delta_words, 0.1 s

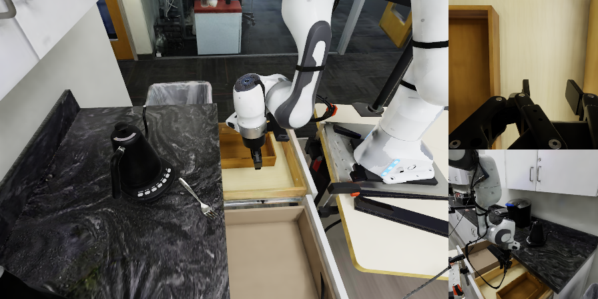R 121 669 552, 18 98 2, 6 1 -100, 44. Camera 847, 0 74 68, 100 0 0

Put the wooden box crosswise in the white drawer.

R left 28 down 11 away 44 ccw 1 close 1
